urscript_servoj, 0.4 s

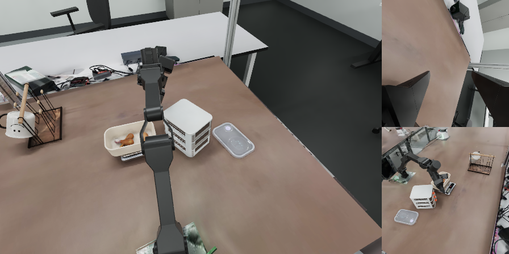R joints -13 138 133 -35 15 -64, 618 -189 196, 67 -42 -61, 38 -52 77, 69. Camera -120 -1 736, 62 -26 -74, -39 -92 0
servoj([-0.2249, 2.4013, 2.3254, -0.6135, 0.2668, -1.1164])
rq_move(52)

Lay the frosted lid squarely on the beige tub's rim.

servoj([-0.2327, 2.3874, 2.3371, -0.6230, 0.2495, -1.0932])
rq_move(49)
